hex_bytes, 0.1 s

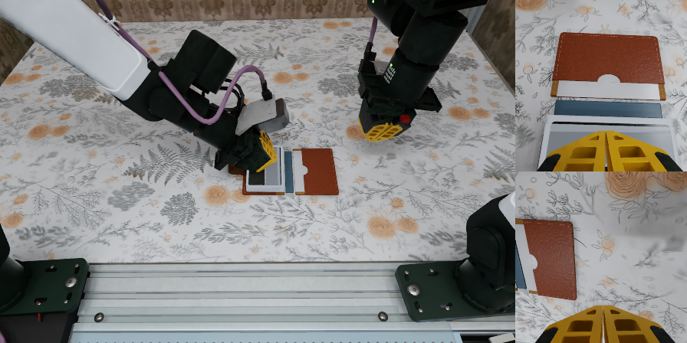R 170 374 377, -18 98 0, 98 18 2, 0. L 11 428 377, 75 66 -1, 2 -4 -100, 0. Camera 457, -2 77 63, 100 2 0

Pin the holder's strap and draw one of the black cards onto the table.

8037A281F7CB80A815FFF78C80D78B7FD850805FFF
